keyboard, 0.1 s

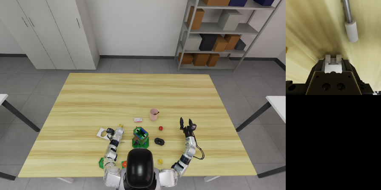R 327 855 505, -2 -8 100, -94 -34 -4, 66. L -225 1097 478, -47 87 16, -33 0 -94, 32. Camera 1116, 2 76 65, 100 -3 0

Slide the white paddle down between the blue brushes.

L> a2 r8 w3 i1 e1 j1 x32
